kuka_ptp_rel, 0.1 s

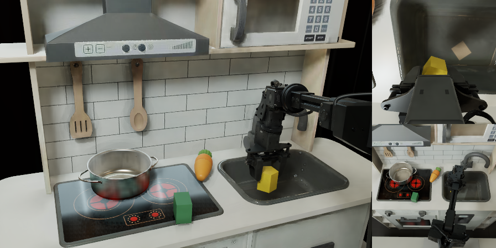R joints -15 12 1 0 78 -13, 327 -89 93, -1 2 -100, -4 -100 -1, 37. Camera -187 336 455, 83 -40 -38, -42 -91 3

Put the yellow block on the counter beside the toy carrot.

PTP_REL {A1 3.97, A2 -0.45, A3 -1.22, A4 0.16, A5 1.94, A6 3.75}
GRIP(0.0)
